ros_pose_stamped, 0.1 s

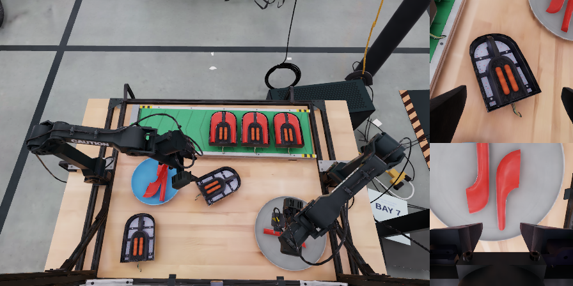R -199 -234 84, -5 18 -98, -98 18 9, 60. L -17 75 200, -7 -63 -77, -97 -15 21, 79. Camera -299 3 1034, 41 1 -91, 1 -100 0
right_pose: {position: {x: -0.1988, y: -0.2341, z: 0.0845}, orientation: {x: -0.633, y: 0.768, z: 0.088, w: 0.039}}
right_gripper: {position: 0.0597}
left_pose: {position: {x: -0.0171, y: 0.0751, z: 0.1996}, orientation: {x: 0.736, y: -0.587, z: 0.178, w: 0.286}}
left_gripper: {position: 0.0789}

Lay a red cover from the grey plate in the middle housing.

right_pose: {position: {x: -0.1987, y: -0.2342, z: 0.0843}, orientation: {x: -0.633, y: 0.769, z: 0.088, w: 0.039}}
right_gripper: {position: 0.0596}
left_pose: {position: {x: -0.0148, y: 0.1026, z: 0.2055}, orientation: {x: 0.692, y: -0.595, z: 0.232, w: 0.336}}
left_gripper: {position: 0.0798}
